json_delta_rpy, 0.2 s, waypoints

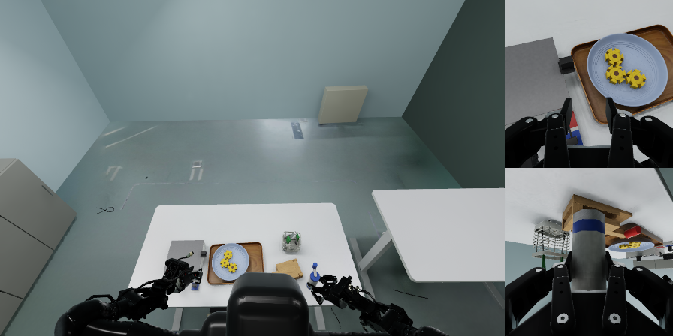R 276 -261 140, 59 57 -57, -69 72 1, 41. L 317 278 175, 59 -24 -77, -31 -95 7, 41. Camera -54 -2 1239, 69 1 -72, 0 -100 -2

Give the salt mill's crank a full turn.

{"right": {"position": {"x": 12.7, "y": 28.7, "z": 10.4}, "rotation": {"roll": 0.9, "pitch": -1.1, "yaw": -1.6}, "grip": 0.23}, "left": {"position": {"x": 12.1, "y": -3.7, "z": 17.6}, "rotation": {"roll": -0.4, "pitch": -1.0, "yaw": -0.1}, "grip": 0.48}}
